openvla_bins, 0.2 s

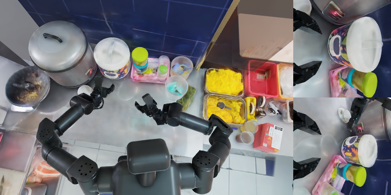R -37 15 1281, -42 -38 82, 83 -53 18, 69. L -283 -95 1375, 12 -43 89, 98 18 -4, 78. Camera 1452, 1 -31 -95

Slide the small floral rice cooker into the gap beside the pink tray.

128 128 128 128 128 128 255 127 133 123 127 128 130 254
